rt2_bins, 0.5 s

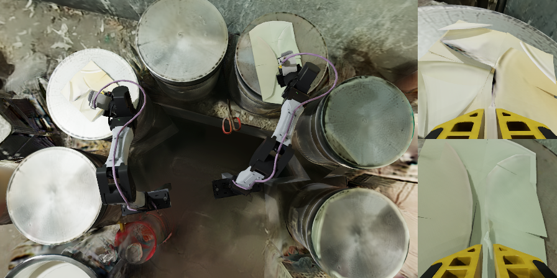R 445 -460 949, 74 -6 -67, 15 -96 24, 9. L 449 278 931, 57 65 -50, 81 -53 24, 8. Camera 132 -79 2111, 7 -3 -100, -17 -98 2

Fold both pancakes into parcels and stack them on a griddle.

0 131 125 127 129 129 154 255 116 118 128 128 128 128 255
